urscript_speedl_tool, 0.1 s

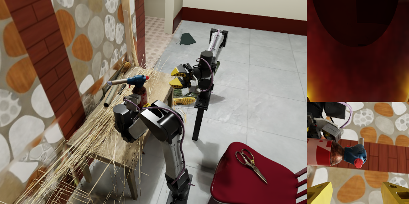R 87 583 800, -92 -5 -38, 11 -99 -13, 51. L -59 720 785, 47 1 88, 88 -2 -47, 65. Camera 1324, 0 67 74, 100 0 0

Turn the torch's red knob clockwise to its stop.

speedl(in_tool([-0.060, -0.017, 0.126, 0.05, -0.21, 0.00]), a=5) # right
rq_move(114) # right
speedl(in_tool([-0.003, 0.001, 0.002, 0.02, -0.01, -0.03]), a=5) # left
rq_move(189) # left
